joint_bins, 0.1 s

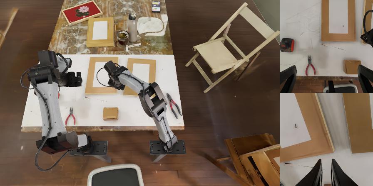R joints 40 121 100 -49 2 59, 374 82 97, 27 19 -94, -29 -92 -27, 17. L joints 14 77 98 -84 6 10, 274 278 319, 47 0 -88, 3 -100 2, 98. Camera -160 -49 1002, 47 -2 -88, -2 -100 2

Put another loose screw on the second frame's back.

124 115 111 125 127 139 47 128 128 128 128 128 128 255
